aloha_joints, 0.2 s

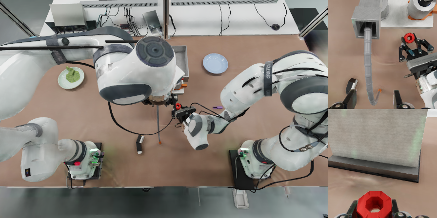R joints 31 30 40 -141 -123 112 156, 292 -68 54, 82 27 -51, 31 -95 0, 43. L joints -78 -9 2 -114 7 106 -77, 171 41 391, 11 2 -99, 1 -100 -2, 50. Camera -54 20 937, 35 1 -94, -1 -100 -1
[-1.354, -0.162, 0.037, -1.989, 0.124, 1.850, -1.344, 0.59, 0.539, 0.523, 0.698, -2.466, -2.139, 1.948, 2.716, 0.51]

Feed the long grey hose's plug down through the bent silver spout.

[-1.377, -0.251, -0.058, -2.157, 0.324, 1.962, -1.540, 0.59, 0.539, 0.523, 0.698, -2.466, -2.139, 1.948, 2.716, 0.03]
